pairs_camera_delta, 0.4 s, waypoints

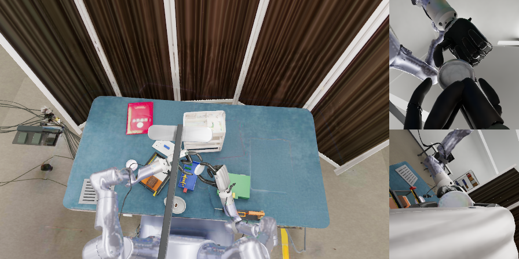R 27 184 1089, -98 -19 3, 15 -85 -50, 58, tips -17 90 124, -32 134 145, -31 74 86, -43 74 67, -58 71 57. L 4 170 1103, 74 44 -51, 57 -81 13, 68, tips 25 84 131, 44 138 146, 34 77 77, 47 83 63, 62 81 51. Camera 1320, 1 -45 -89

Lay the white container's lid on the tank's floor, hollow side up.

R: position x=+0 y=+0 z=+0 rotation rx=+0.0 ry=+0.0 rz=-0.1 grip=-45 thumb thumb_x=+0 thumb_y=+0 thumb_z=+0 index index_x=+0 index_y=+0 index_z=+0 | L: position x=+10 y=+4 z=-7 rotation rx=+0.1 ry=-0.6 rz=-0.2 grip=+5 thumb thumb_x=+0 thumb_y=+1 thumb_z=-1 index index_x=+0 index_y=+0 index_z=+0
